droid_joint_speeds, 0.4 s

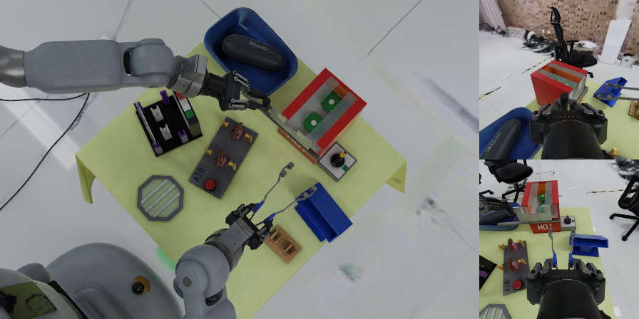R joints -38 53 -12 120 106 -41 83, 515 -149 164, 63 3 -78, -1 -100 -4, 44. L joints -2 -49 54 -73 -68 20 16, 697 30 181, 53 -66 -53, -78 -62 0, 19. Camera 361 -228 1448, 15 16 -98, 72 -69 0

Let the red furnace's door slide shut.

[1.00, -0.47, -0.67, -0.16, 1.06, 0.38, 0.08, 0.59, 0.05, -0.10, -0.08, 0.02, 0.04, 0.06, -0.06, 0.84]
